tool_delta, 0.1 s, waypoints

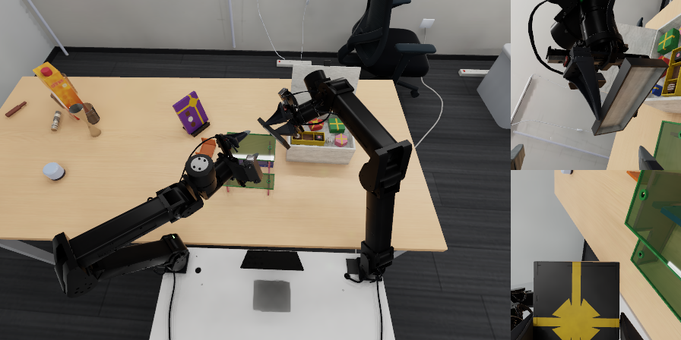R 39 663 547, -89 42 -16, 40 91 13, 50. L -23 605 444, 65 5 76, 29 91 -30, 70. Camera 905, -1 86 51, 100 2 0

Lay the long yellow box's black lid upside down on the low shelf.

R495481506508496511490 L500500500499499499499
